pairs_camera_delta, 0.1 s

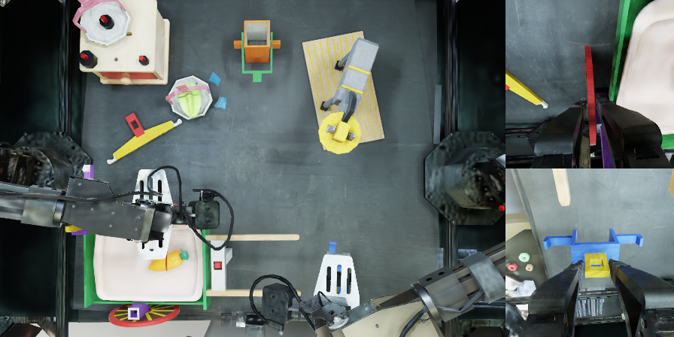R 145 206 663, 11 2 99, 6 -100 1, 24. L -194 78 728, -16 3 99, 3 100 -3, 7. Camera 852, -1 -3 -100

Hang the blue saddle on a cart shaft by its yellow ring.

R: position x=-21 y=+19 z=+14 rotation rx=-1.0 ry=-0.6 rz=-3.9 grip=-12 | L: position x=+0 y=+0 z=+0 rotation rx=+0.0 ry=+0.1 rz=+0.0 grip=-7
